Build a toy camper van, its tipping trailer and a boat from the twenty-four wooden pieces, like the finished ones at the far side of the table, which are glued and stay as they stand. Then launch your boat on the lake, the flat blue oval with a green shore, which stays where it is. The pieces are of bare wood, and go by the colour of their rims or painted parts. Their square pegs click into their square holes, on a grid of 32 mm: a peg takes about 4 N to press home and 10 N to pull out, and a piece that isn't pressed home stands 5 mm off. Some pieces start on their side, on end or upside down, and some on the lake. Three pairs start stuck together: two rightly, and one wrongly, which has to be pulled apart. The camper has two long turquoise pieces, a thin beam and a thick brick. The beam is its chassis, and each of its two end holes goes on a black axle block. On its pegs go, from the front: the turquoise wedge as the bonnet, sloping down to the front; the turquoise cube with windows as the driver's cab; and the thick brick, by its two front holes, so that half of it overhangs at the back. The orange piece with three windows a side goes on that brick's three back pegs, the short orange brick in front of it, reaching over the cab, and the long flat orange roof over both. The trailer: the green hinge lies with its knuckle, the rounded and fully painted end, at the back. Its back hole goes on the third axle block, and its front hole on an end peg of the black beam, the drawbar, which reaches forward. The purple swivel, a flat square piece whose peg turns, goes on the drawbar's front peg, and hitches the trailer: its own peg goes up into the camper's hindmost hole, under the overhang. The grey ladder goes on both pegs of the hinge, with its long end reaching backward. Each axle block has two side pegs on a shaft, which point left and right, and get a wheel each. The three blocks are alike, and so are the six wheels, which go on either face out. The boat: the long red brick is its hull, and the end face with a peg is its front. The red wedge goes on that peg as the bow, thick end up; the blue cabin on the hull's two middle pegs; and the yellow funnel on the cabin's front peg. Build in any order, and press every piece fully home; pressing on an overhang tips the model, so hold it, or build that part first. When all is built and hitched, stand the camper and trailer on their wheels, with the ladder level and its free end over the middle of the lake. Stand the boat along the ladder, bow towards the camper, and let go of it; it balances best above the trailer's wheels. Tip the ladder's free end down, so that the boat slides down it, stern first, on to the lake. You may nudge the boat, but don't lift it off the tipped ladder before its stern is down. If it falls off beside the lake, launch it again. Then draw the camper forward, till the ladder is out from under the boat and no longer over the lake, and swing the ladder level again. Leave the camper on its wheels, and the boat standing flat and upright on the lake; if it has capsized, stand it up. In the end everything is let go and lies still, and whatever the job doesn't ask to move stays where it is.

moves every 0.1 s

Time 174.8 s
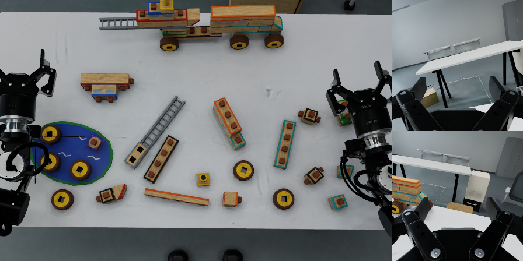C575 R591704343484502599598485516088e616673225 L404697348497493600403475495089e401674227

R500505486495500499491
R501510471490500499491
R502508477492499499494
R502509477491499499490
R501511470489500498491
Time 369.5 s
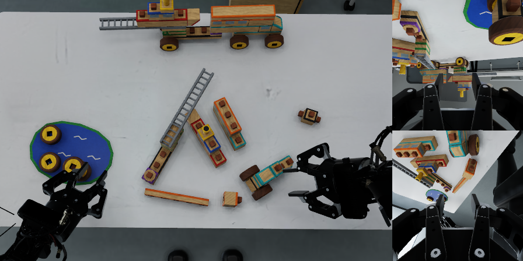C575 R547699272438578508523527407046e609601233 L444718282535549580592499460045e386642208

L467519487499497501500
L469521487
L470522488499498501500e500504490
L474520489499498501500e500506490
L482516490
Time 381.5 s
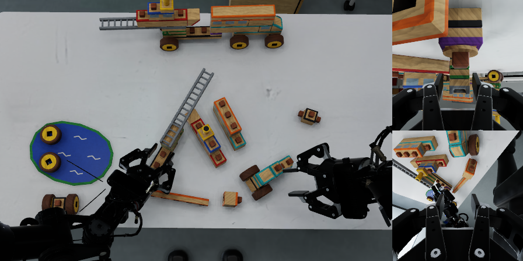C575 R547699272438578508523527407046e609601233 L482739298543549576587500451045e407669240

L498502499
L499501499
L499501500
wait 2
L504505507
L508509515
L510508514
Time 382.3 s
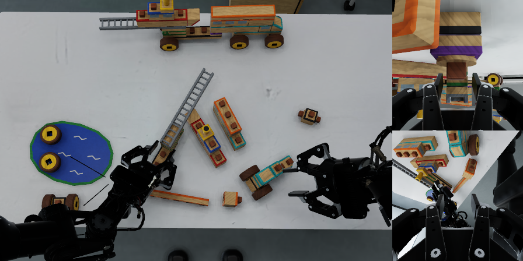C575 R547699272438578508523527407046e609601233 L483742301542550576588500452045e408671241

L509505511e507511498
L507504507e504511495
L504504504
L503502502500500499460
L503500501500500499460
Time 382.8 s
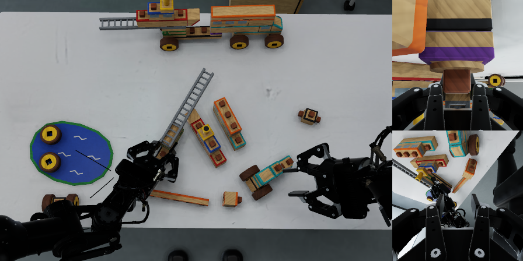C575 R547699272438578508523527407046e609601233 L485743304542549576587500452032e410674240

L502500499500500500467
L502500499500500500469
L502500499500500500469
L502500499500500500469
L501484498
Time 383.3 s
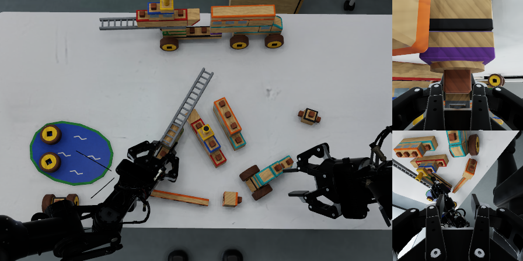C575 R547699272438578508523528407046e609601233 L485742304542550576588500452032e409673239

L499468498
L481461491500496499490
L465463480500492500490e466490462
L463475477499492501490e469504445
L465487477498491500490
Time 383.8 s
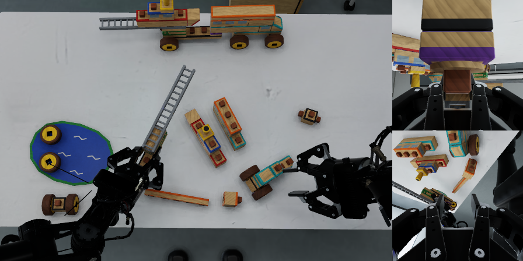C575 R547699272438578508523528407046e609601233 L474726296535550579591500459032e398669227

L468492477498492500490
L478495484498495500490
L478494485499495501490
L473490483500494501490e491495462
L470492477498493500490
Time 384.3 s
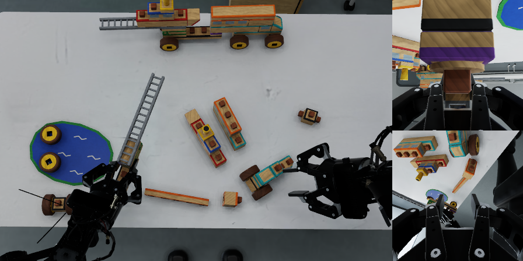C575 R547699272438578508523528407046e609601233 L462722287527551582595499469032e392667208

L478496483498495501490
L478496485499495501490e495489476
L473496481499494500490e494483473
L469499477498493501490
L478500484499495501490
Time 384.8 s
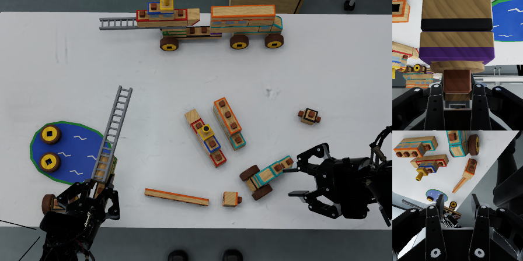C575 R547699272438578508523528407046e609601233 L449720278518553583598499479032e389659197

L479502484499495501490
L473503481499494501490e498481481
L469505477498494501490
L478505483498496501490
L478506484498496502490e500487488
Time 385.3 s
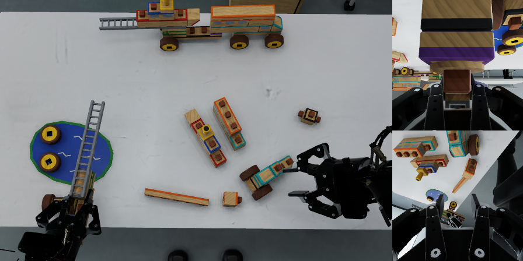C575 R547699272438578508523528407046e609601233 L437721270511554583599499488032e388650191

L473505482500494501490e502486485
L469510477498493501490
L478508483498496501490
L482506487499496501490
L482505488499496501490e504494485
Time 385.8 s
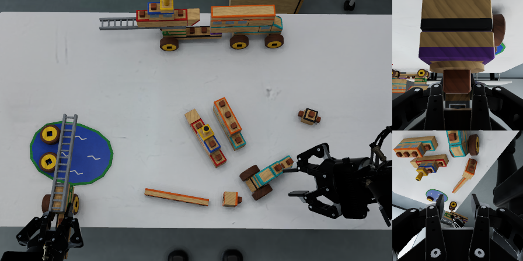C575 R547699272438578508523528407046e609601233 L426724262503555583600499497032e388644187

L482506488499497501490e505495483
L484506488499496500490
L488505490499497501490
L494502496
L496504499e507505484
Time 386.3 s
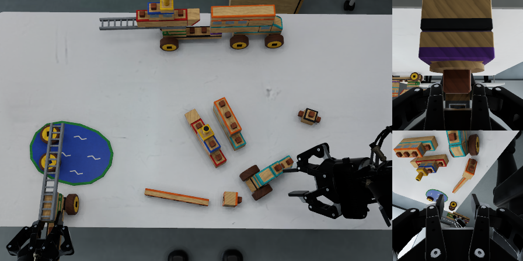C575 R547699272438578508523527407046e609601233 L421726258500556583600500500032e389643182

L496506500e509508479
L494507497500497500490
L496507499
L497506500
L497505500e508508487
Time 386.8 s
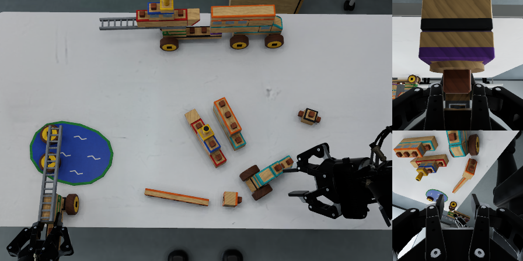C575 R547699272438578508523527407046e609601233 L419730258499556583600500502032e392646176

L498503501e507506488
L498501499
L499500500
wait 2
L499501502
L499503502500499500490
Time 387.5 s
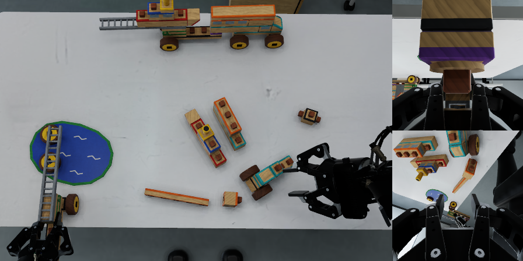C575 R547699272438578508523527407046e609601233 L419731258498556583600500502032e394648173

L499504501
L500505501
L500504501e506507492
L500502501e506505491
L499502499
